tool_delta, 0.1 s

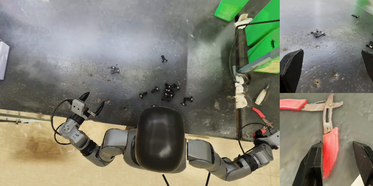R 603 814 -7, 58 68 45, 61 0 -79, 39. L -203 696 154, 49 28 83, 87 -8 -48, 80. Camera 813, 0 97 25, 100 0 0

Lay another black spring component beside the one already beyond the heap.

R529493481502505499501 L500500500
